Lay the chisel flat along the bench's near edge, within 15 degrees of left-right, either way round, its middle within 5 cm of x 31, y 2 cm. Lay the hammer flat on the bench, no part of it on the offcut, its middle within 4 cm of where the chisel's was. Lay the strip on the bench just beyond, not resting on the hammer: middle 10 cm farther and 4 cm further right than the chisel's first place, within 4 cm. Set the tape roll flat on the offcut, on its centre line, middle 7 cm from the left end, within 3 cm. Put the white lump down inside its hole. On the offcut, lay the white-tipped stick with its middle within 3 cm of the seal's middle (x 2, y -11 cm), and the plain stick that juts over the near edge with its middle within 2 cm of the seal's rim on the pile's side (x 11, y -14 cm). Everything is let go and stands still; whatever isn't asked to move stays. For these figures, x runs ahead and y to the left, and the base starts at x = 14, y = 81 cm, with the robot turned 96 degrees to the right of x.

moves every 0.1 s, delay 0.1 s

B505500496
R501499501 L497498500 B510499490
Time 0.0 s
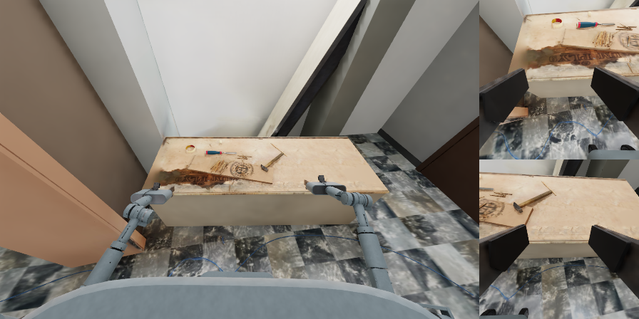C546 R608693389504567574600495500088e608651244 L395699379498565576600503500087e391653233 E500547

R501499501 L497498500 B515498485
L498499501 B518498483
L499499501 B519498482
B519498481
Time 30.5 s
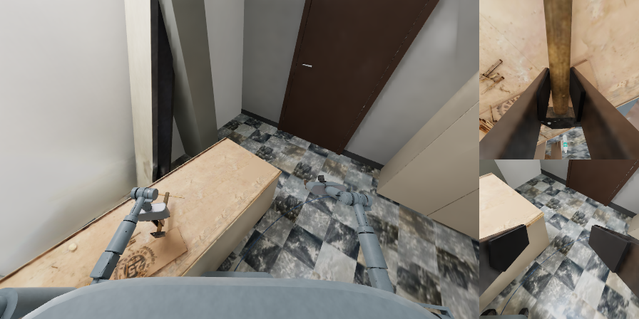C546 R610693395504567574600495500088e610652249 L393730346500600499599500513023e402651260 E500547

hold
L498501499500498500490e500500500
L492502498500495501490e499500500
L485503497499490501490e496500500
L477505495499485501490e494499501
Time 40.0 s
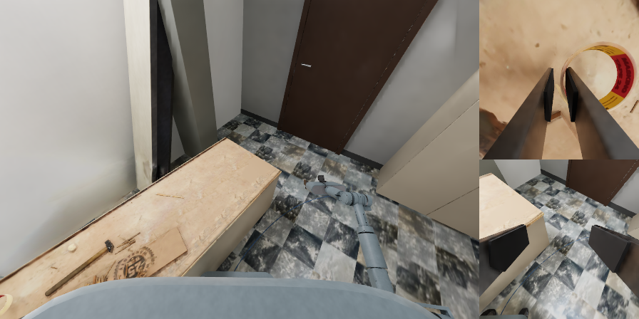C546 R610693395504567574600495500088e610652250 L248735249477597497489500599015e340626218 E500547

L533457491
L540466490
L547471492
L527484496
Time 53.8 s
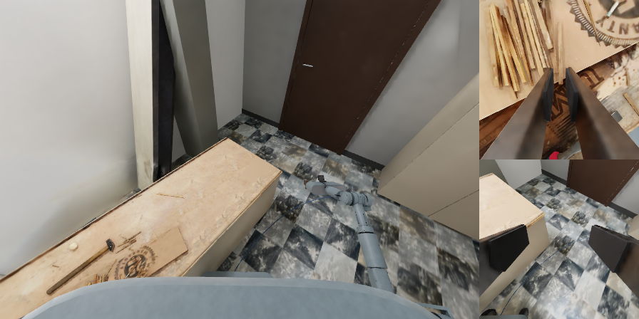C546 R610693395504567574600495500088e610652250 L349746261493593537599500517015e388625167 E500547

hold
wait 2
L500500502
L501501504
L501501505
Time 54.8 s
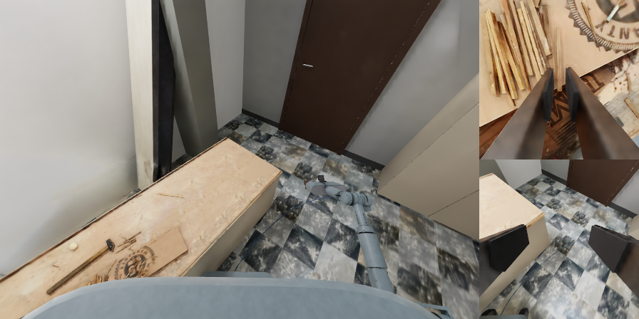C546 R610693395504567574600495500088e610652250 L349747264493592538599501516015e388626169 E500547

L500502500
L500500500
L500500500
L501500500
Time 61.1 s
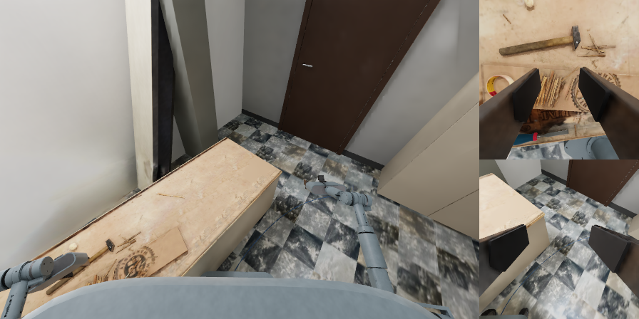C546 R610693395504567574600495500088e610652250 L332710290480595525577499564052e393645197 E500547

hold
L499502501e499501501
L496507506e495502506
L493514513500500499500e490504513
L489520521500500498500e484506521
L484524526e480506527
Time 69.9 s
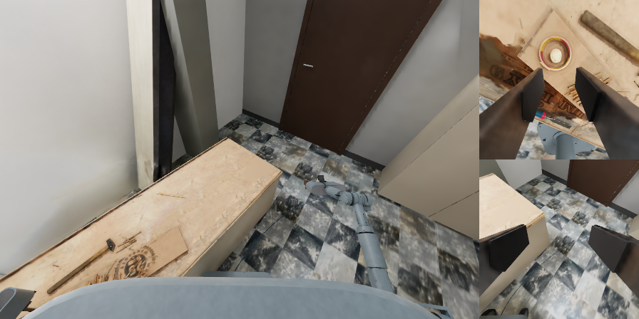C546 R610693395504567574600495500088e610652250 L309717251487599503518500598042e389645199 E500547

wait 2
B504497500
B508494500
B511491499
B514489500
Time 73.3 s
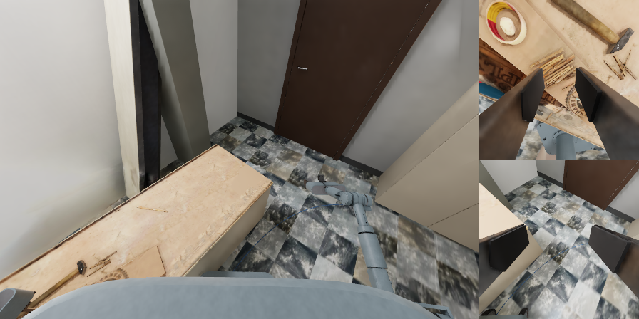C546 R611692393503567574600495501088e612651248 L312716246487599503517500599042e394644194 E500547

B512492500
B508495500
B505498500
hold
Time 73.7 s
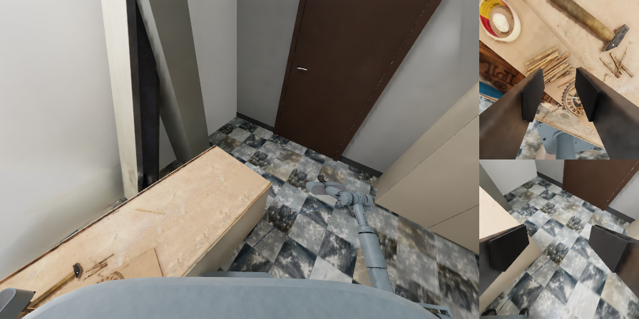C546 R606694395504567574600495499088e605653249 L305717253487599503519500598042e385646200 E500547

hold
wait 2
L508508510499499498500e501504509
L530525538498496495500e506512530
L553536573497494493500e511519555
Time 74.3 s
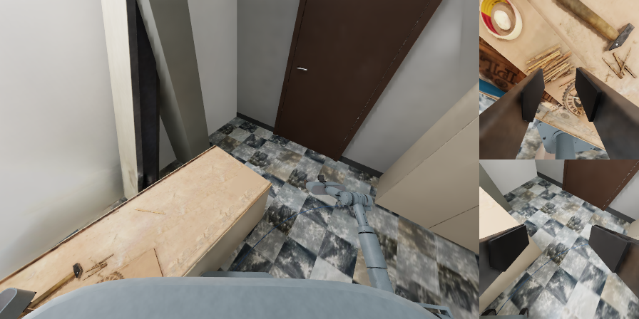C546 R606694395504567574600495499088e605653249 L307720255488599500516502599042e386647204 E500547

L568533602496495493500e515520575
L568518613497497496500e516515582
L555503600498499499500e514507570
L534495568e509502547
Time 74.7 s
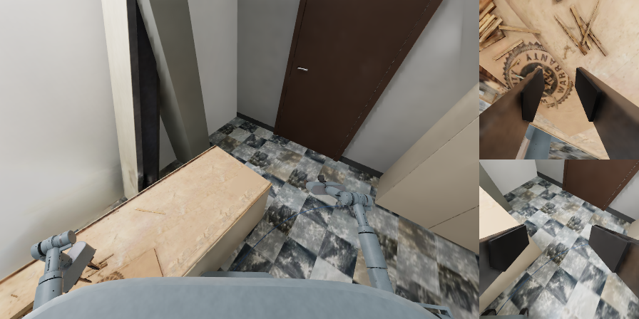C546 R607694394504567574600495499088e605653249 L334731294496600494509507599042e392654230 E500547

L514495529e504500519
L503498506
hold
hold
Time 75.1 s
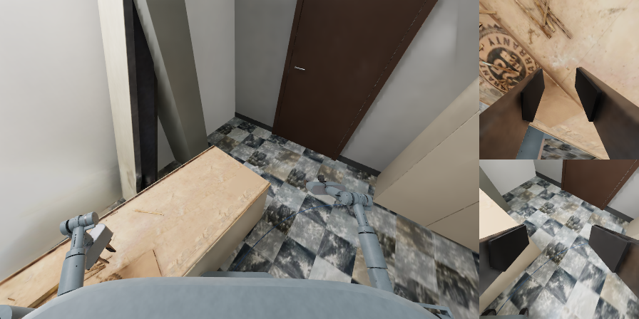C546 R606694394504567574600495499088e605653249 L341730307496600494510507599042e394655241 E500547

hold
L502503505500499501500e502500503
L508510520e502500512
L518517540500501502500e502498525
L526521557500502504500e503497536
L532521571501504506500e504494545
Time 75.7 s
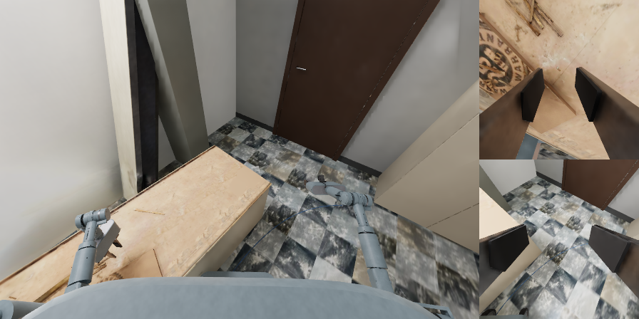C546 R606694395504567574600495499088e605653249 L345736317492599493508508599042e395654248 E500547

L534517578502506508500e505490550
L536511579503507509500e505487551
L533503578504507510500e504484550
L528499571505507510500e504483546
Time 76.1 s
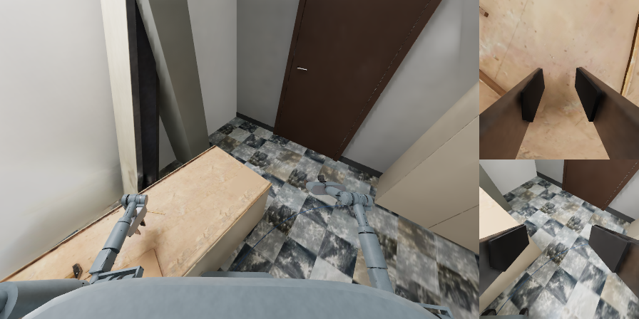C546 R606694394504567574600495499088e605653249 L360743349479598498515506599042e397650267 E500547

L523493562505507509500e505483539
L517493546504506507500e504486529
L509494527503504504500e502492516
L503497510e501497506
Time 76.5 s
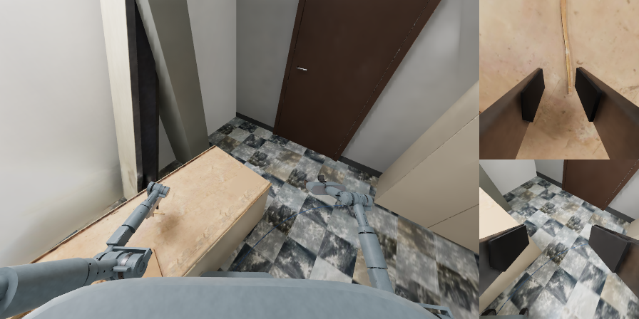C546 R607694394504567574600495499088e605653249 L369741372468595507524501597042e399644282 E500547

L500499502
hold
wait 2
L501508501e499497505
L501525504e497492514
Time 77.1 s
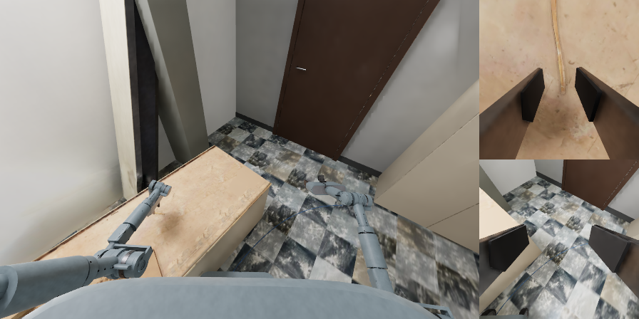C546 R606694394504567574600495499088e605653249 L369741374468594508525500597042e399643284 E500547

L500535503e496487521
L500527501e497489517
L499511500e498495508
hold
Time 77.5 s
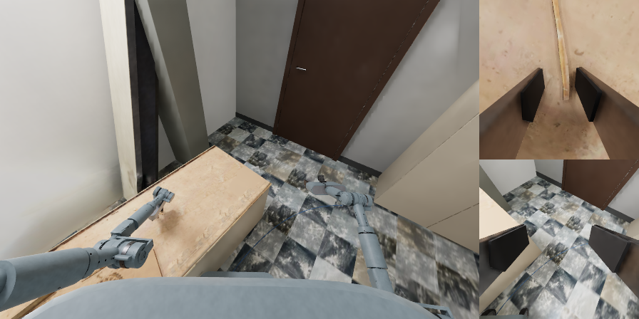C546 R606694394504567574600495499088e605653249 L371753373468595507525501597042e399640289 E500547

hold
hold
hold
L500500502500500500485
L500501504500500500485
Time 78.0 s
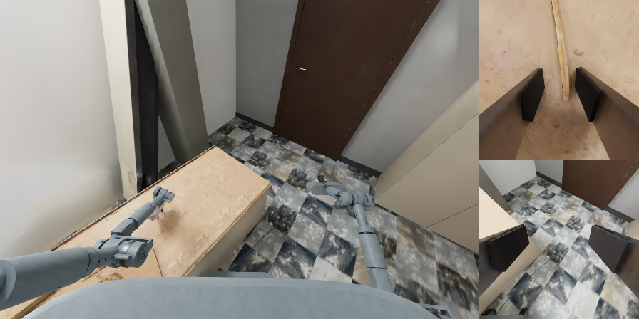C546 R606694394504567574600495499088e605653249 L371753374468594507525501597037e399639290 E500547

L500501504500500500495
L500501502
L500502501
L500502500
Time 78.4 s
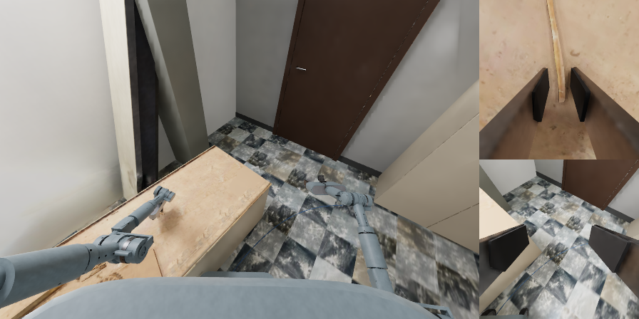C546 R606694394504567574600495499088e605653249 L371754375468594507525501597029e398638292 E500547

L500502500
L500502500
L500500500
L500500500
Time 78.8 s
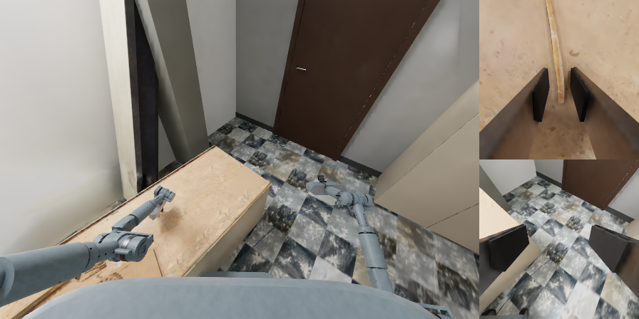C546 R606694394504567574600495499088e605653249 L371754375468594508525501597028e398637293 E500547

hold
hold
L500500500500500500480
L500501500500500500480
L500501500500500500495
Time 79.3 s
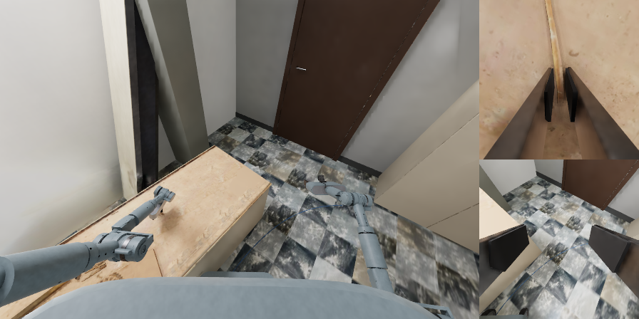C546 R606694394504567574600495499088e605653249 L371754375468594508525501597012e398637293 E500547

hold
L500482500
L500463500
L494455495501495500500
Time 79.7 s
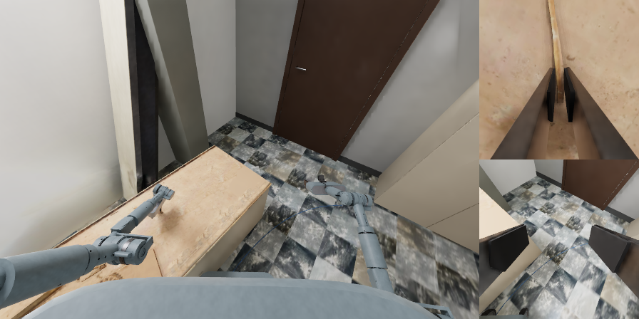C546 R606694394504567574600495499088e605653249 L370748376467594508525501597011e398639290 E500547

L488454489500491500500
L480454484500486500500
L474456481501483500500
L468463476501482500500
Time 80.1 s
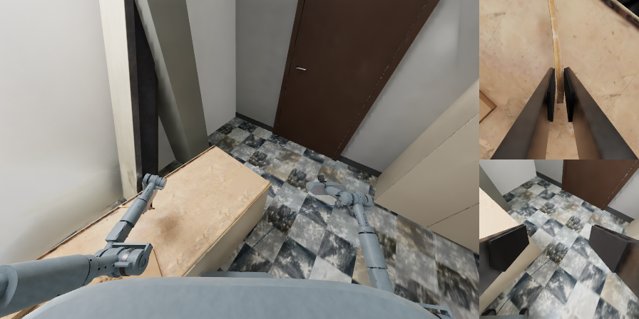C546 R606694394504567574600495499088e605653249 L363728371466594502509501600011e399643283 E500547

L464468474501482500500
L479484485500490500500e490501497
L495497498e493500499
hold
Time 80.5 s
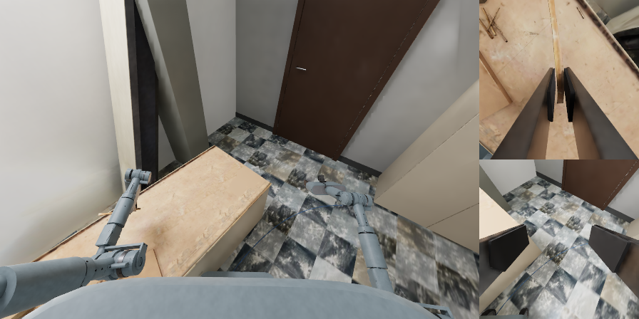C546 R606694395504567574600495499088e605653249 L351717363466594496489500599011e396644281 E500547

hold
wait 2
L483511489499497499500e490501496
L439535459497490499500e465503485
L388555421496482499500e437502472
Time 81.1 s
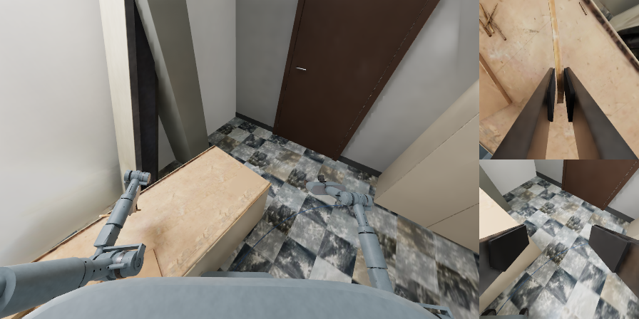C546 R607694394504567574600495499088e605653249 L347722360468595494486501599011e393644279 E500547

L421534442497487500500e457501480
L410525428498483501500e451495476
L379528404501476501500e433488468
L413512429500484502500e454490477
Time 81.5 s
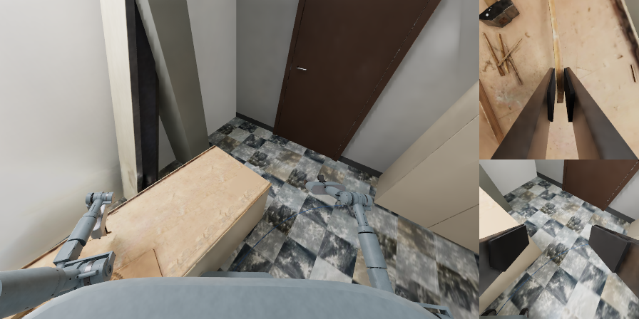C546 R606694394504567574600495499088e605653249 L305739331472595484461504592011e371644270 E500547

L436500446502487502500e467490482
L444500455503487502500e470489484
L465496472501493502500e482493491
L494499495
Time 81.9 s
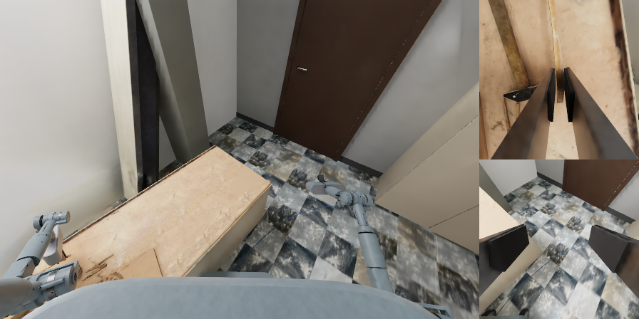C546 R606694395504567574600495499088e605653249 L275740306472594480443501582011e355640262 E500547

hold
hold
hold
hold
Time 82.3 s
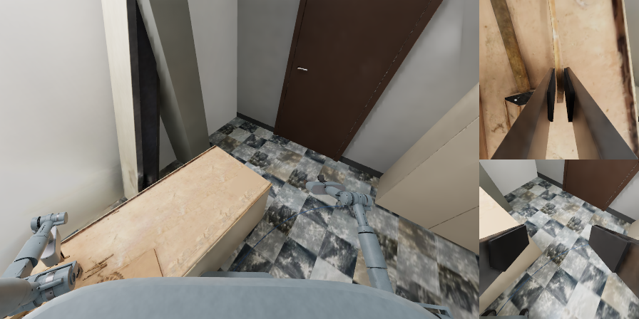C546 R606694395504567574600495499088e605653249 L275740306473594480442501582011e354639262 E500547

hold
L500505501e500499503
L500515502e498496509
L501523502e496493515
L501526500e495491517
L500523499e495490517
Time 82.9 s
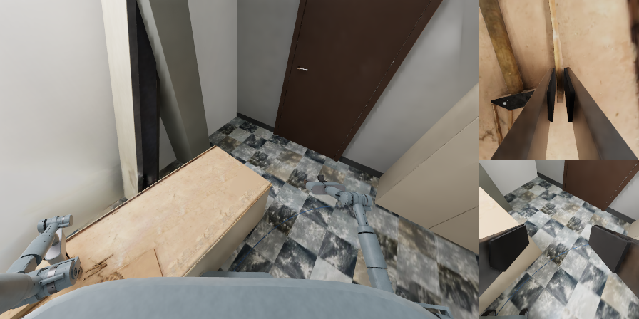C546 R606694395504567574600495499088e605653249 L276748307473594481443501582011e354638265 E500547

L500514499e496493512
L501504500e498497505
hold
hold
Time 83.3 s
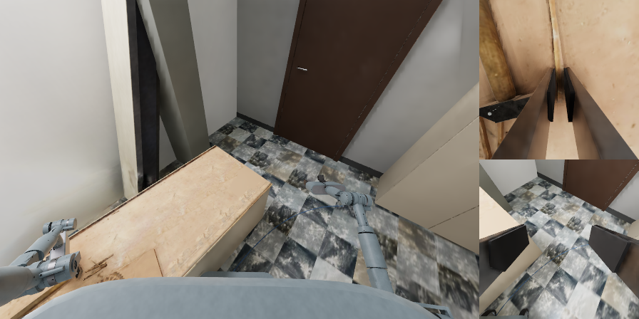C546 R606694395504567574600495499088e605653249 L276753306473594480443501582011e353636269 E500547

hold
hold
L500500501500500500508
L500500501500500500508
L500482500
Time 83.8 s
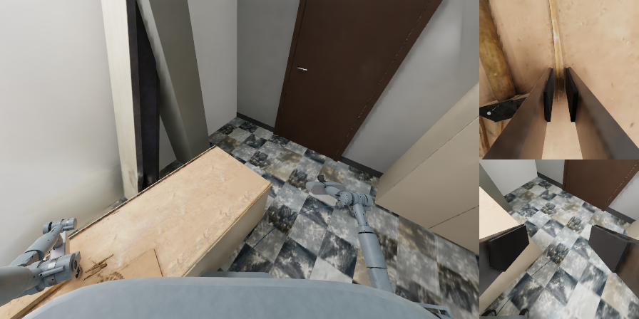C546 R606694395504567574600495499088e605653249 L276753306473594480443501582016e353636269 E500547

L500464500
L507456498
L513452491
L523456487
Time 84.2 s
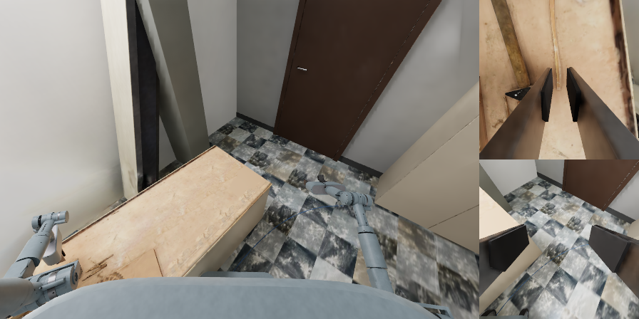C546 R606694395504567574600495499088e605653249 L278736306473594480442500582018e357641260 E500547

L528459484
L516477493
L504495498
hold
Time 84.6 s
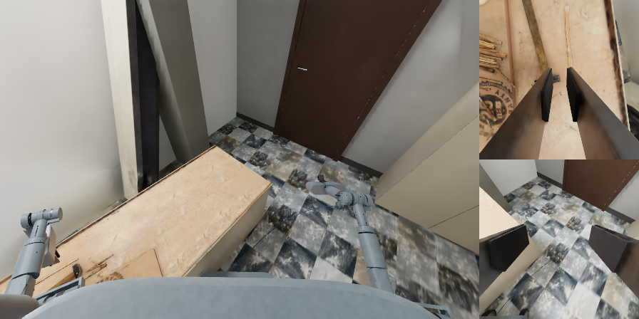C546 R606694395504567574600495499088e605653249 L286723302473594481443500582018e363646250 E500547

hold
hold
hold
hold
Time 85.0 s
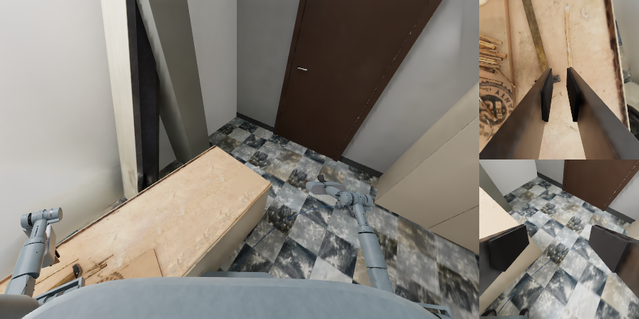C546 R606694395504567574600495499088e605653249 L286723302473594481443500582018e363646250 E500547

hold
hold
hold
hold
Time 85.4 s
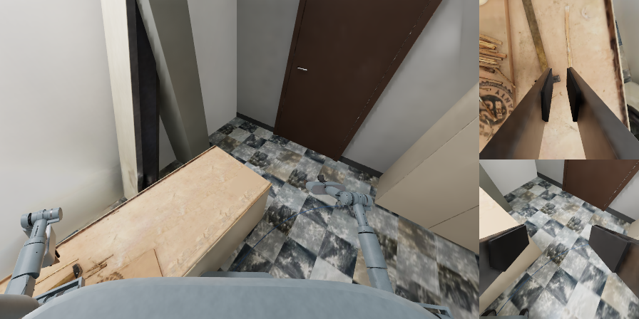C546 R606694395504567574600495499088e605653249 L286723302473594481443500582018e363646250 E500547

hold
hold
hold
hold
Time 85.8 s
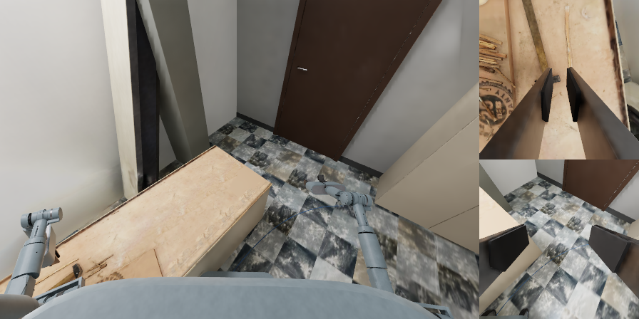C546 R606694395504567574600495499088e605653249 L286723302473594481443500582018e363646250 E500547

done
